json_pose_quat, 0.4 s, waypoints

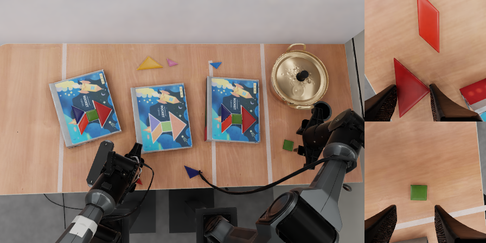R 242 -377 77, -2 1 -100, -97 23 2, 44. L 154 92 13, -1 1 -100, 95 -30 -1, 40. Camera 146 5 853, 19 -7 -98, 1 -100 7
{"right": {"position": [0.242, -0.377, 0.077], "rotation": [0.004, 0.622, -0.783, -0.010], "gripper": 0.044}, "left": {"position": [0.154, 0.092, 0.013], "rotation": [0.007, -0.807, -0.590, 0.003], "gripper": 0.040}}

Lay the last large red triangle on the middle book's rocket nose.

{"right": {"position": [0.243, -0.377, 0.077], "gripper": 0.045}, "left": {"position": [0.189, 0.059, 0.064], "rotation": [0.008, -0.885, -0.466, 0.004], "gripper": 0.033}}
